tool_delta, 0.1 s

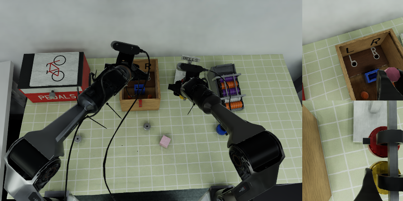R 169 795 412, 8 90 44, 99 0 -17, 47. L -40 678 433, 18 75 64, 96 0 -27, 14. Camera 909, 4 91 42, 100 -4 0

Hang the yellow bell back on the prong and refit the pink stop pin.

R499501490499499500501 L500500500500500500493
